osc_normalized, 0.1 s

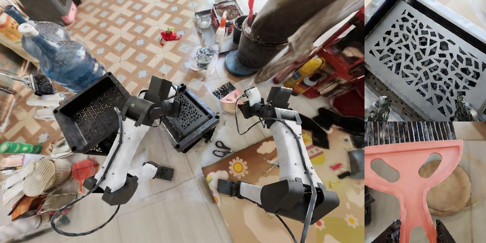R 424 -186 188, 55 36 -75, 58 -82 3, 34. L 317 151 277, 47 -12 -87, -11 -99 8, 61. Camera 89 16 777, 31 15 -94, 19 -98 -10

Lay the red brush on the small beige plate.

[0.008, -0.023, -0.051, 0.003, 0.001, -0.017, 1.00, 0.046, -0.021, -0.030, -0.020, -0.006, -0.024, -0.22]
